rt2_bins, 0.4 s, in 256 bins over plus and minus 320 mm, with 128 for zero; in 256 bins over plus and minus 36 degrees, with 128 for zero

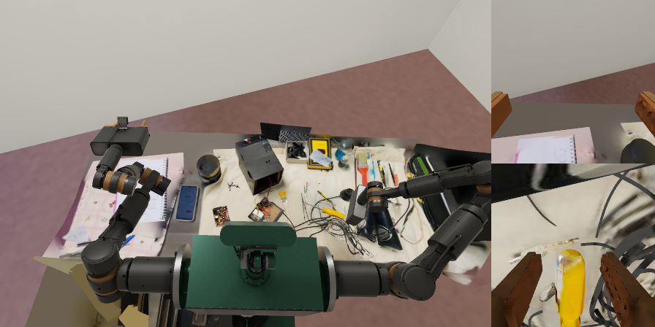R 314 -425 45, -1 0 -100, -94 34 1, 35. L 456 403 469, 93 2 -38, 2 -100 -1, 72. Camera -130 32 1237, 50 -1 -87, 2 -100 2

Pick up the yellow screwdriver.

0 128 128 126 128 128 128 139 128 128 128 128 128 128 0
